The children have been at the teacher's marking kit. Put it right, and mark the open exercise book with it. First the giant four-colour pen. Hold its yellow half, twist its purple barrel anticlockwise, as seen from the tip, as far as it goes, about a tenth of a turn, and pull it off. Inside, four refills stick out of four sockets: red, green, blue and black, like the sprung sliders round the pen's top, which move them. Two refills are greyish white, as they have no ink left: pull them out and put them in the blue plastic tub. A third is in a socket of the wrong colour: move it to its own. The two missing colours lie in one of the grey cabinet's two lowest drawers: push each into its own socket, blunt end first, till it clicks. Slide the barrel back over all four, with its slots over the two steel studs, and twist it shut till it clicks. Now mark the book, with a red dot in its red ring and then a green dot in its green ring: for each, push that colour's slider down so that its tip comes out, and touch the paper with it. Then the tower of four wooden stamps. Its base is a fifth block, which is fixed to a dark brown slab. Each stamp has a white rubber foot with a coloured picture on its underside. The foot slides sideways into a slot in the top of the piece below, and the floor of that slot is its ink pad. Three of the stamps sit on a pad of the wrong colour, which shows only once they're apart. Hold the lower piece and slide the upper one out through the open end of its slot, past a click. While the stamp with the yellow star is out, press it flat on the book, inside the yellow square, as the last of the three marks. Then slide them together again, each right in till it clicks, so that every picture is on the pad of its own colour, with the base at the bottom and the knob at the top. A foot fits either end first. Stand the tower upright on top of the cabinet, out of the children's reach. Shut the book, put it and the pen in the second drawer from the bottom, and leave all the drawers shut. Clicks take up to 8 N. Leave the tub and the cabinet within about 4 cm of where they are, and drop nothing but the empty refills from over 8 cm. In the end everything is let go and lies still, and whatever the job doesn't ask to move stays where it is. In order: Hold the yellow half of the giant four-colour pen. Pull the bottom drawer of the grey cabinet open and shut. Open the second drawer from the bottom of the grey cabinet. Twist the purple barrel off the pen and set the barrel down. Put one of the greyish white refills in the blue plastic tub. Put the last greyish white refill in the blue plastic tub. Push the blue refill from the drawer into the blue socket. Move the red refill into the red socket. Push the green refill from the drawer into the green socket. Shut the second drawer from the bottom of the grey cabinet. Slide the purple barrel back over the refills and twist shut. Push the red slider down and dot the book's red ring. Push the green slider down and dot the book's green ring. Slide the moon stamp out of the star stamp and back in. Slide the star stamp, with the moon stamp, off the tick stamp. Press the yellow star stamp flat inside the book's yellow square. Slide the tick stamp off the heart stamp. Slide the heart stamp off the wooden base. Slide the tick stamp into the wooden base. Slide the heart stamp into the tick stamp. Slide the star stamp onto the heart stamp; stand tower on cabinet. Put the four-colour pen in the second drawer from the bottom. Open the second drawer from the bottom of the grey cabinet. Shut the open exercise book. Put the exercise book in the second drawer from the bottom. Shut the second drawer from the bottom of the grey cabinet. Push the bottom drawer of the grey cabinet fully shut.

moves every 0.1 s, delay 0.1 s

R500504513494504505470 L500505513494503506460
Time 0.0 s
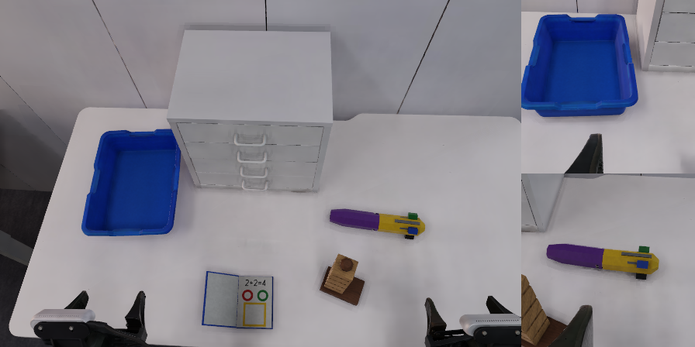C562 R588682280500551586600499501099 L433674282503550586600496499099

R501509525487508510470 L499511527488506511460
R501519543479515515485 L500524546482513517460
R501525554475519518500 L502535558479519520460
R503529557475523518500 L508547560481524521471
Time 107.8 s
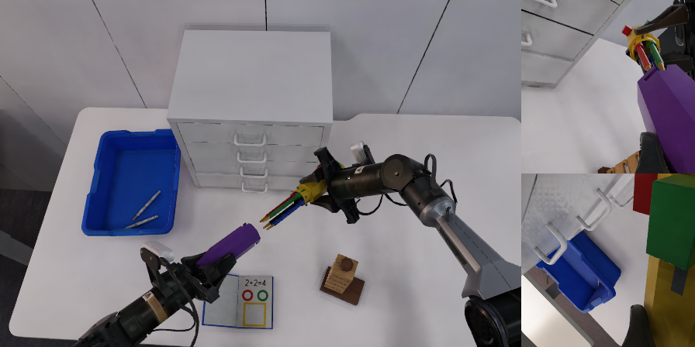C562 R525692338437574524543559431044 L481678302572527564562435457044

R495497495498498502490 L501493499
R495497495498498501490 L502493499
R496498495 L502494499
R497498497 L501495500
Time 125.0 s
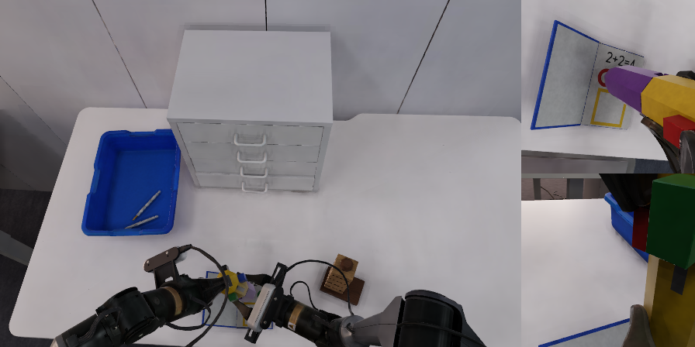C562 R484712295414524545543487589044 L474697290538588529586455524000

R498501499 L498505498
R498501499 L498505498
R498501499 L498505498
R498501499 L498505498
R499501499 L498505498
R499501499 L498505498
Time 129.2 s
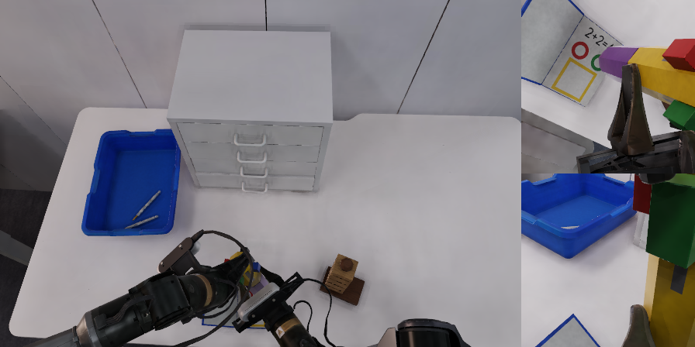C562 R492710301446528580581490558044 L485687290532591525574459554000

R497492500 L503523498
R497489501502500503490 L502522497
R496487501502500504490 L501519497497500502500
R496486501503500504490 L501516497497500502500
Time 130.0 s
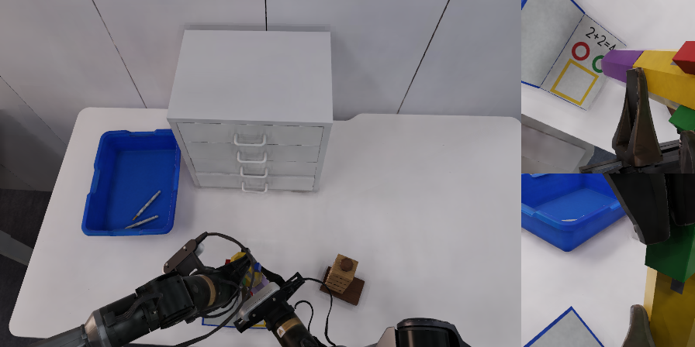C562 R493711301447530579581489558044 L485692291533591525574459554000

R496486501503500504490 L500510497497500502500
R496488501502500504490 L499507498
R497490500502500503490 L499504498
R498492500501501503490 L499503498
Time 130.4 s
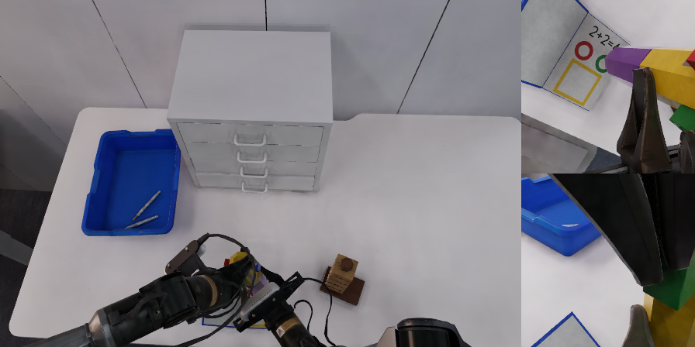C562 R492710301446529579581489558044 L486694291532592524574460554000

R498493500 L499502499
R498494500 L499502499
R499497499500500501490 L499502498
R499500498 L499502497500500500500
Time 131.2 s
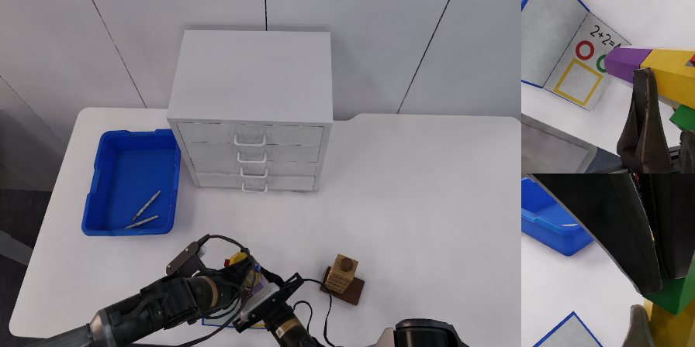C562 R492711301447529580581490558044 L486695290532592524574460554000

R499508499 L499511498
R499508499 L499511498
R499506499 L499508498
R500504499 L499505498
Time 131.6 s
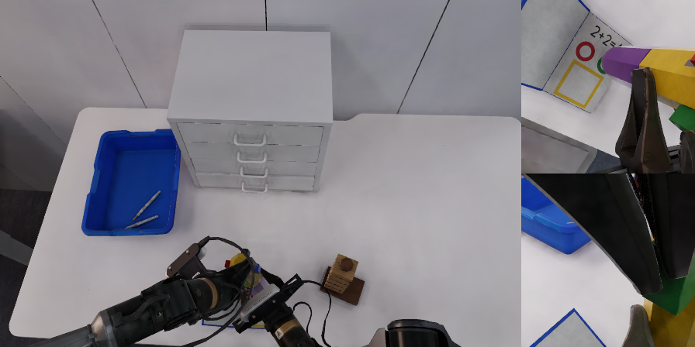C562 R492713301447528580582491557044 L486696291533591525574459553000

R499504499 L499505497
R499504498 L498505497
R499504498 L498505497
R499504498 L498505497
R499504498 L498505497
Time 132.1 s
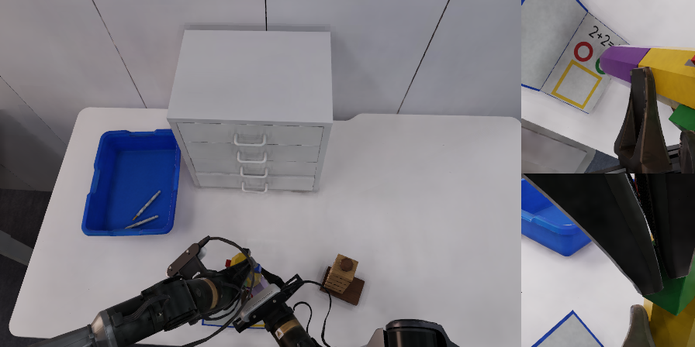C562 R492713301447527580582491557044 L486696291534591525574458553000

R499504498 L498505497
R500504498 L498505497
R500504498 L499505497
R500504498 L499505497
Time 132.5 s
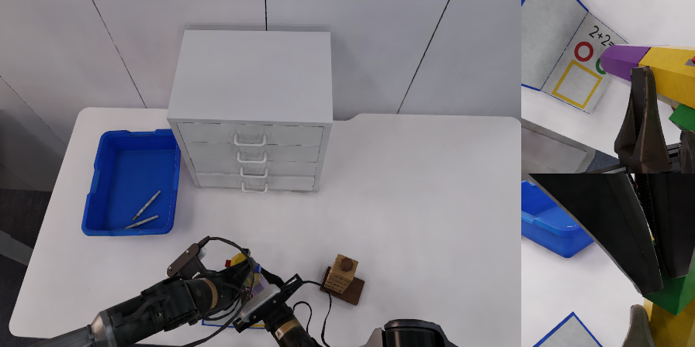C562 R492713301447527580582491557044 L486696291534591525573458554000

R500504498 L498505498
R500500499 L498498498499500501540
R500496499 L498492498499500501540
R501493500 L496483498499500501540
R501491499 L498472502501500499540
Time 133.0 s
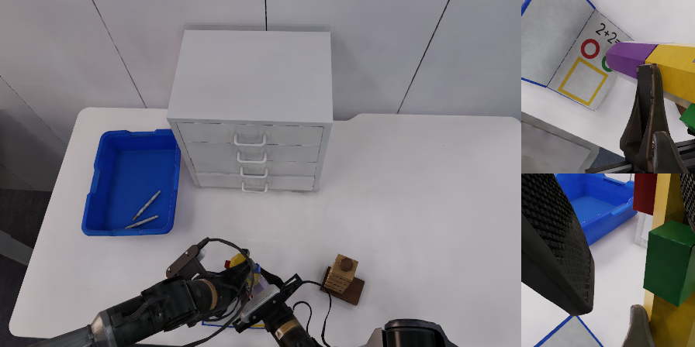C562 R492712301446527580581492557044 L484697289530593522574463556043

R501492499 L501465502502501498526
R499497497500499497490 L503460500504501496511
R505502511498498490490 L503461514513503496500
R512504526496498484490 L500466526520504497500
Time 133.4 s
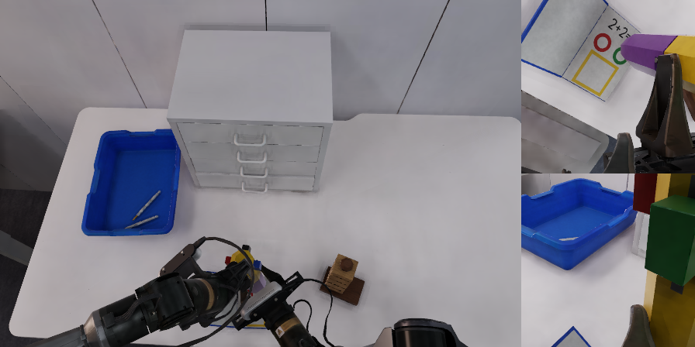C562 R492708302446524581582492557044 L483691287529594520575465555069

R528502546494496477490 L497468549530508501500
R543504561492495471490 L498465566538511502500
R557501560492493470490 L501464570542516504500
R564499552492490472490 L502466566542518507500
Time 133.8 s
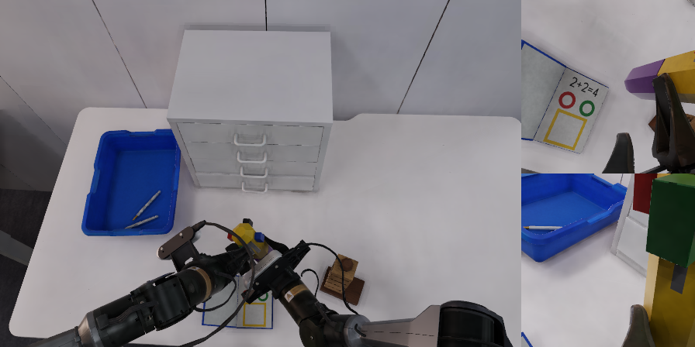C562 R501701320449538577574474562044 L483683305530582548581451532070

R570496536492487475490 L509474554538523507500
R573495523491485478490 L516480544535526507500
R576499506486485481490 L528494527530532502500
R578505493481486484490 L537505514525536497500
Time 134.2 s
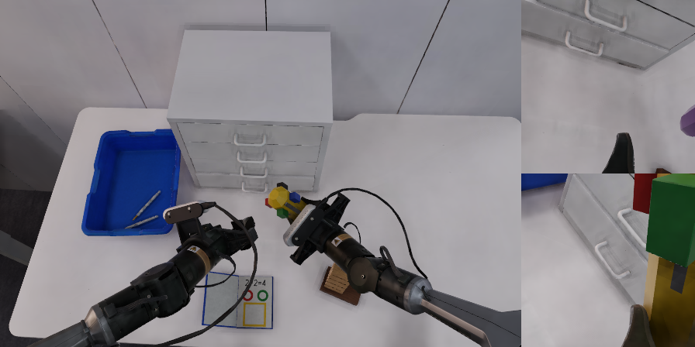C562 R522695332450550571560461570044 L486681319538566565588453496070

R578520485474491484490 L544510501521539491500
R575532480471494483490 L548510493518539487500
R572544484470495481490 L544504493519537487500
R569551489471496479490 L541499496520534488500
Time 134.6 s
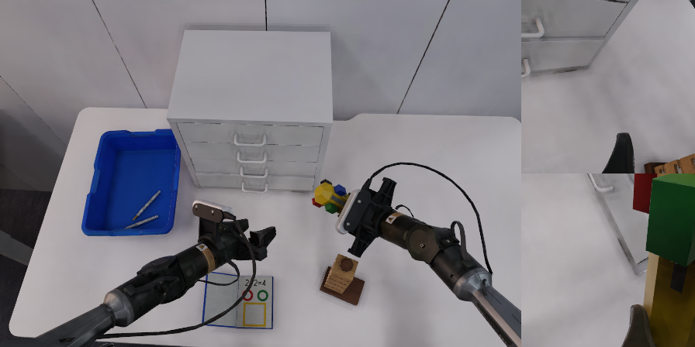C562 R549697333458572556545463581044 L498690320568551553574451454070

R567556496474492476490 L536500499523533494500
R566559500477489475490 L532503500525533498500
R566559500478483475490 L529507502527533501500
R565559500479480476490 L527509502528534503500
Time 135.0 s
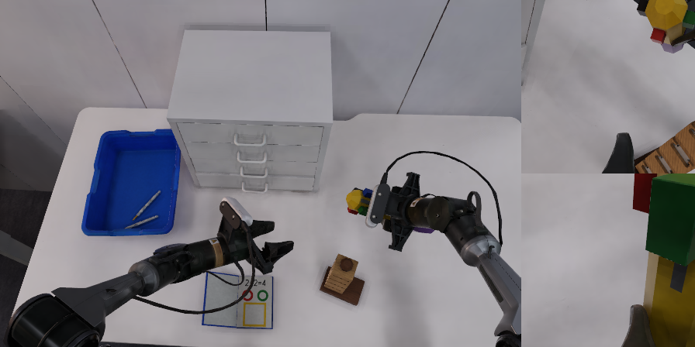C562 R572711337480590538526468591044 L510697318586540532548458423070

R565559497479477477490 L522516501528534504500
R565559494478475478490 L518523500528535505500
R566560489476473480490 L512529498528536505500
R566560486475472481490 L506534497527536505500
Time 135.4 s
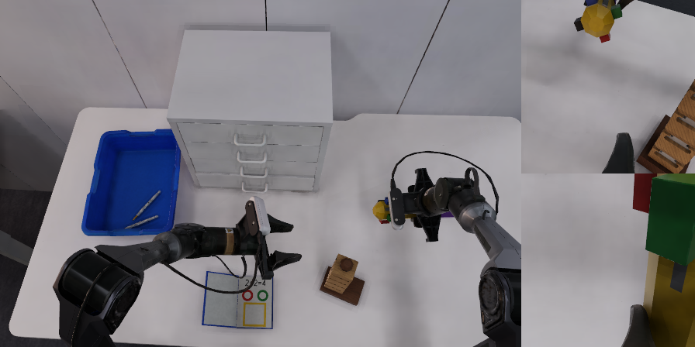C562 R594727343501597523490477597044 L517707317591541507515482403070

R543548481479482489490 L503519499519525502500
R521537477484493497490 L502503502512513499500
R505528477488501502490 L502491505507505498500
R500525478491504504490 L503486507506502497500
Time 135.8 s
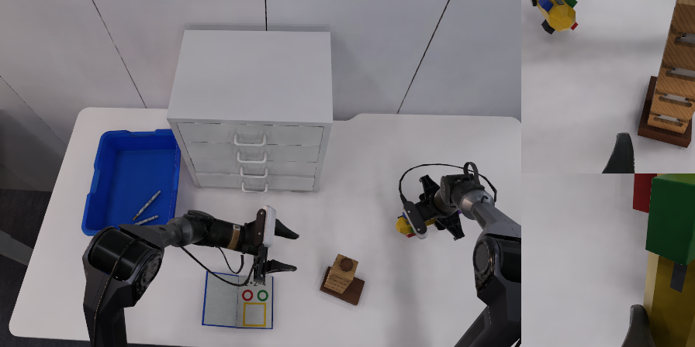C562 R607740344513598513465492593044 L517717315589545490490497401070

R499526477491505504490 L503487507505501497500
R499528476490505503490 L503487507505501497500
R499524473489505503490 L502489506504501498500
R500519472489506504490 L501491504503500498500
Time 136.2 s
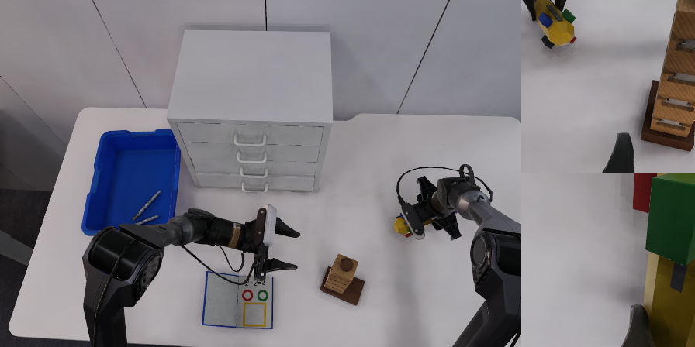C562 R607743346513598515464491593044 L518716315589544490489499401070

R500515472489506504490 L501494502
R499514473489506504490 L500497501
R498514473489506504490
R498514473489506504490
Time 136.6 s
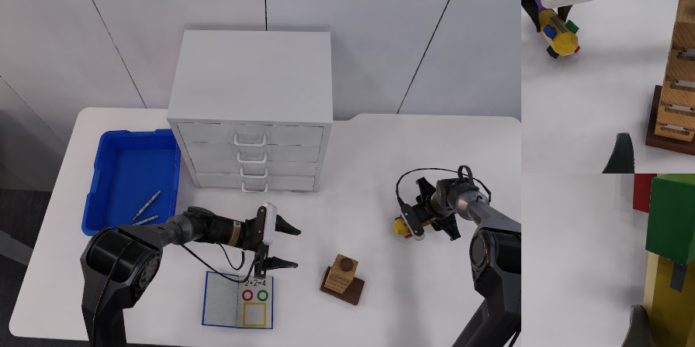C562 R607744345513598514463491593044 L518714316590543490488502401070

R499512475490506503490
R499508480492504503490
R499504488495503502490
R499501495
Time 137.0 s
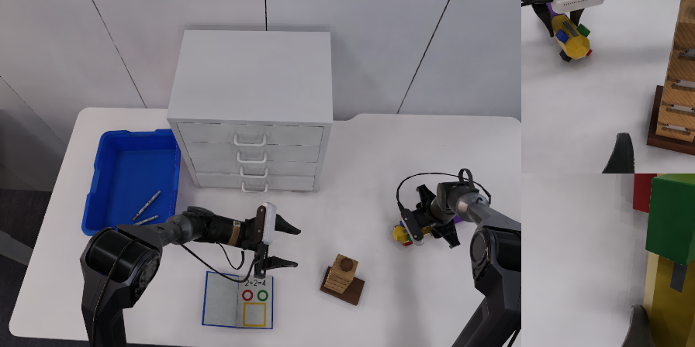C562 R607747340510599506468498595044 L518714316590543491489502401070

hold
hold
hold
hold
R500500500500499500527
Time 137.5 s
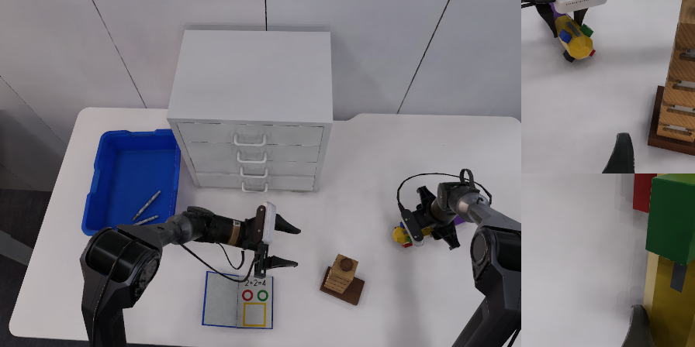C562 R607747339510599505469498595044 L518714317590543491489502401070

R500500501500500500527
R500500501500500500522
hold
hold
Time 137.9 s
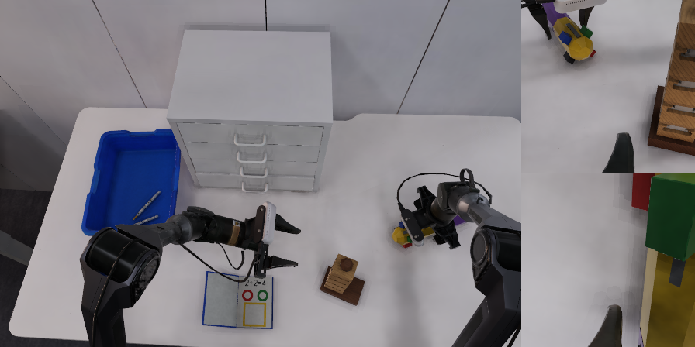C562 R607747339510599505468498595069 L518714317590543491489502401070

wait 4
R499495499
R498489498
R496478497
R495467497501501500500
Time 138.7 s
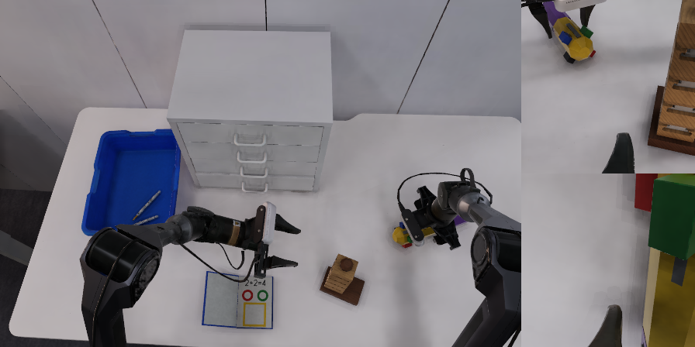C562 R607745338510599504469499595069 L518714317590543491489502401070

R477461483507507506500
R461459469513513512500
R450461456516518516500
R448463454517521517500
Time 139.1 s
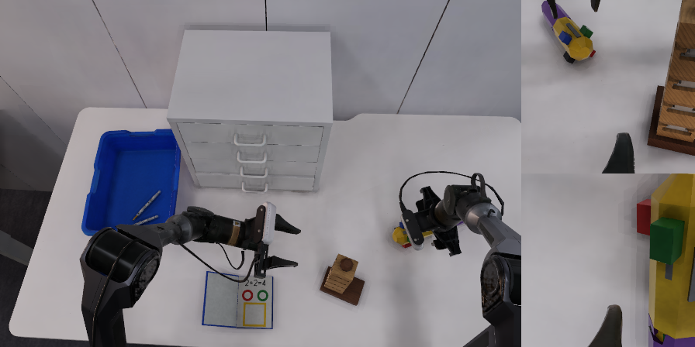C562 R597731329501599512481488597069 L518714316590543491489502401070

R448463456517522519500
R447464457515522520500
R446463458512520522500
R445462459508519523500
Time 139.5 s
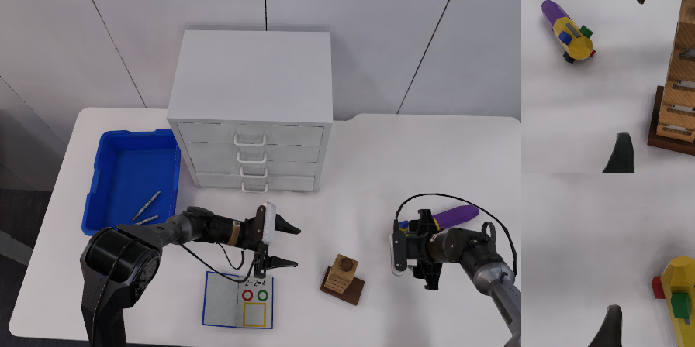C562 R580718313486594530508470595069 L518714316590543491489502401070

R443461460501516525500
R441462459494514527500
R437471474483513527500
R432478490475513527500
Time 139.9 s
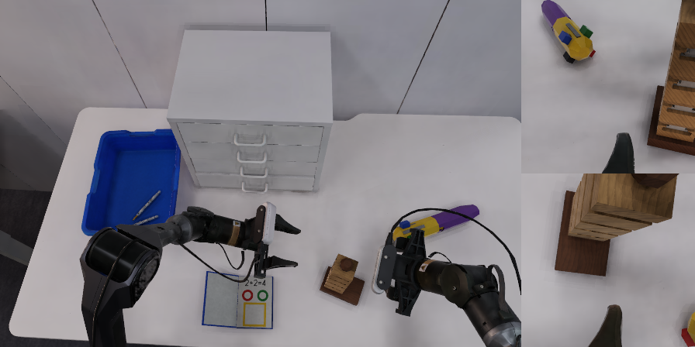C562 R563708303468589533528476593069 L518714316590543491489502401070

R453485501482509519500
R476494501490505510500
R492499499497502503500
R498500500
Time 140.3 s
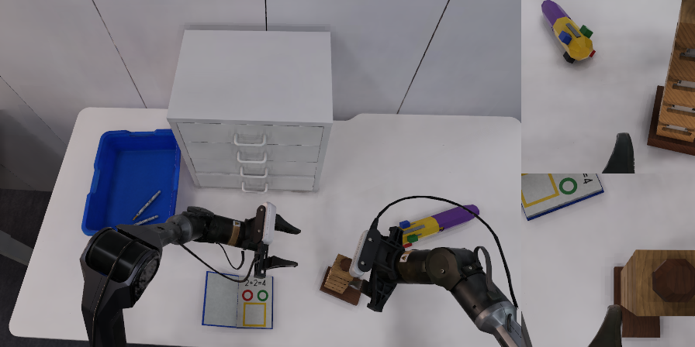C562 R549703301453586521540500592069 L518714316590543491489502401070

hold
hold
hold
hold
hold
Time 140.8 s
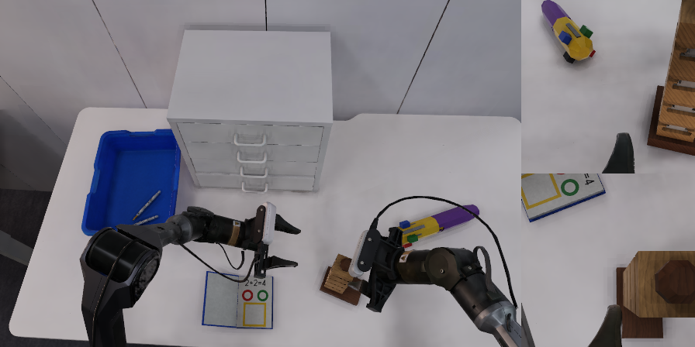C562 R549703301453586520540500592069 L518714316590543491489502401070

hold
R495509504
R491518506
R489524507
R488526505
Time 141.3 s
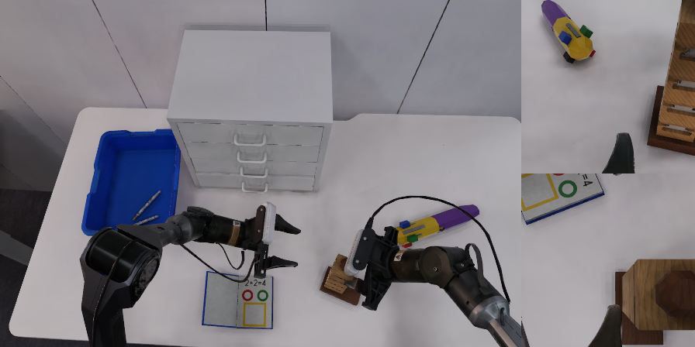C562 R547706303453586520540500592069 L518714316590543491489502401070

R490522504
R492518503
R496511502
R498506500
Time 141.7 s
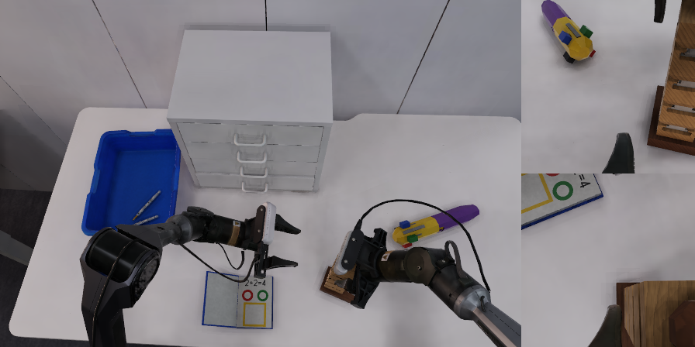C562 R543713304453586521541500591069 L518714316590543491489502401070

R500503499
R501503498
R501503498
R501503498
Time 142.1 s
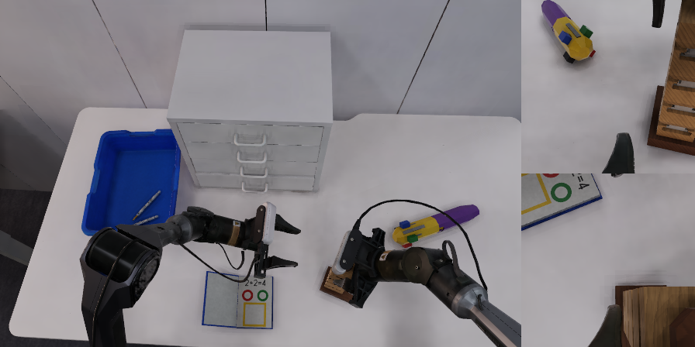C562 R543713305453586521541500591069 L518714316590543491489502401070

R501502499
hold
hold
R500500500500500500460
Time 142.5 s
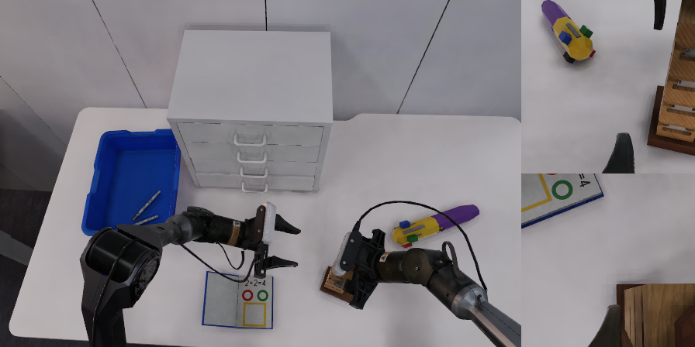C562 R543714304453586521540500591069 L518714316590543491489502401070

R500500500500500500460
R500500500500500500460
R500500500500500500460
R500500500500500500460
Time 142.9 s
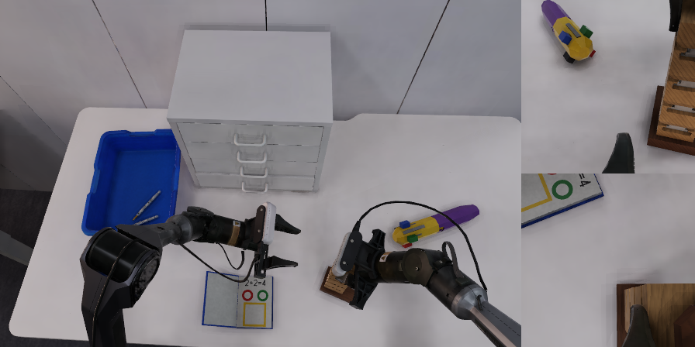C562 R543714304453586521540500591044 L518714316590543491489502401070

R500500500500500500460
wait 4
R500495501
R500490501
R500482501
R500476500
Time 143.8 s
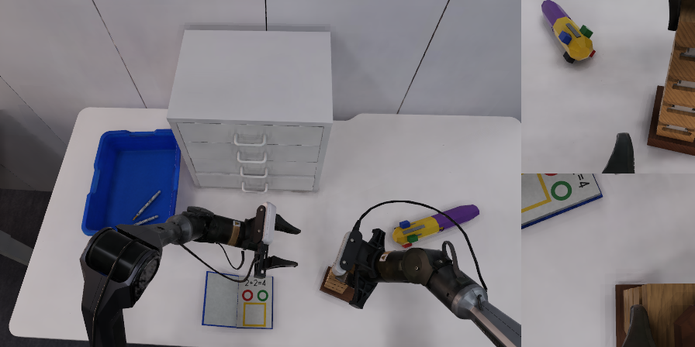C562 R543713305453586521541500591044 L518714316590543491489502401070

R499477500500509500490
R498480502501519500490
R497481507501527501490
R496481512502531502490
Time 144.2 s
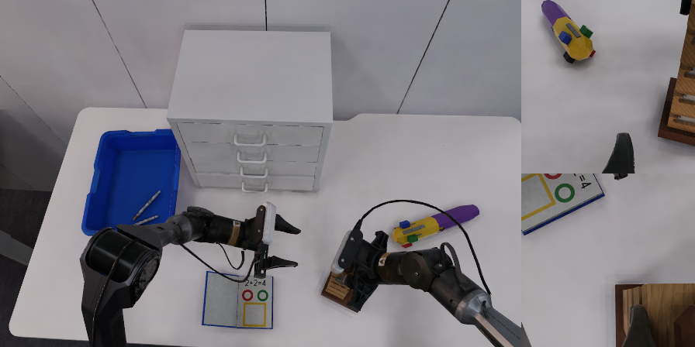C562 R543710302459588523553503584044 L518714316590543491489502401070

R496481516502532503490
R495480518502533504490
R495481522502534503490
R495484523501535502490
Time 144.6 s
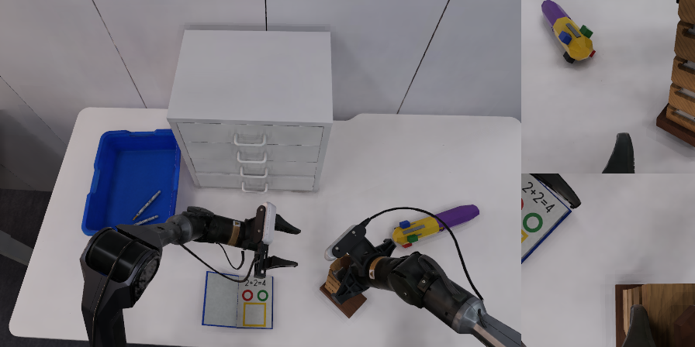C562 R543708304469589532577504564044 L518714316590543491489502401070

R495490523501537500490
R495493523501538498490
R493495523504540498490
R490494524508541499490
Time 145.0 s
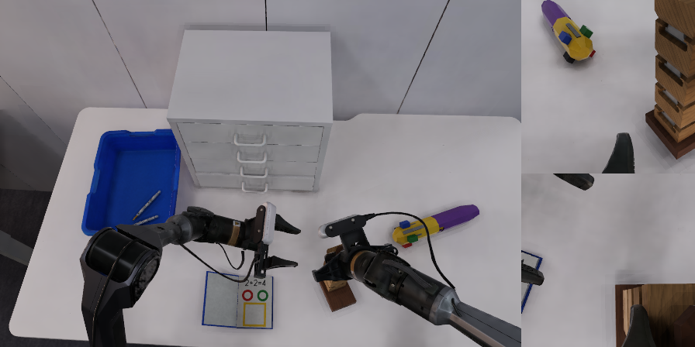C562 R541708309490591540597501522044 L518714316590543491489502401070

R490495521510534500490
R491495518511526501490
R495497513508515500490
R498499510506507500490
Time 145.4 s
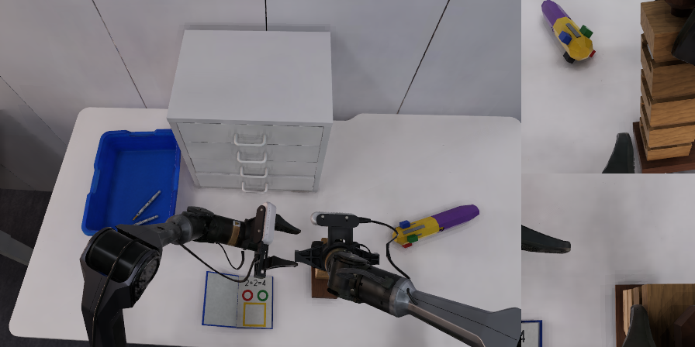C562 R538711313504588548600500491044 L518714316590543491489502401070

R501500508505503500490
R501501507504501500490
R500503506504500500490
R499503506504500500490
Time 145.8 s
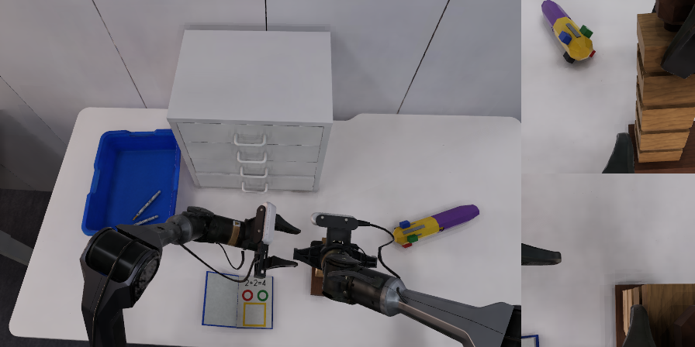C562 R539713313507587548599499488044 L518714316590543491489502401070

R499500506504500500490
R499498505
R499498504
R499498504
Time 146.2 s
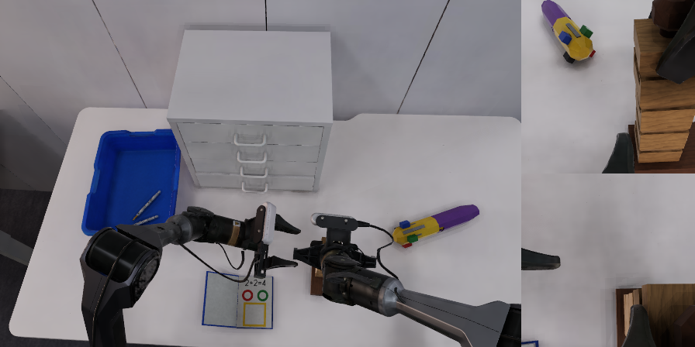C562 R538714314507587549599499487044 L518714316590543491489502401070

R499498504
R499498504
R499499503
R499499502
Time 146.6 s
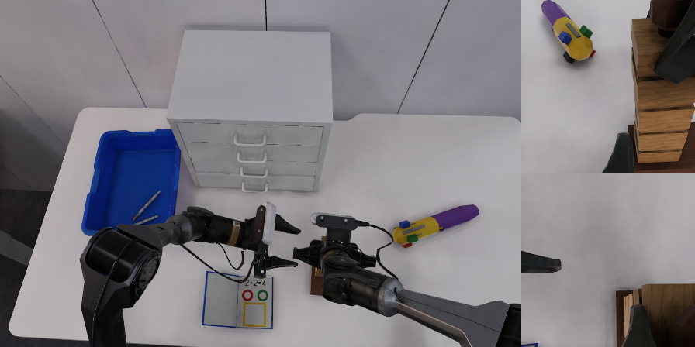C562 R538714314507586551599499488044 L518714316590543491489502401070

hold
hold
hold
R500499501500500501527
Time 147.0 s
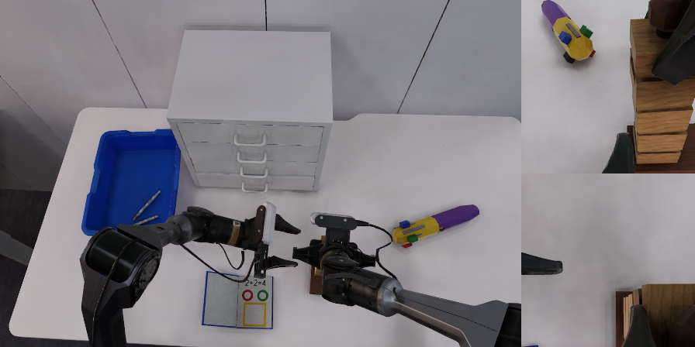C562 R538714314507586551599499488044 L518714316590543491489502401070

R500499500500500501527
R500499500500500500522
R502499500
R502499500
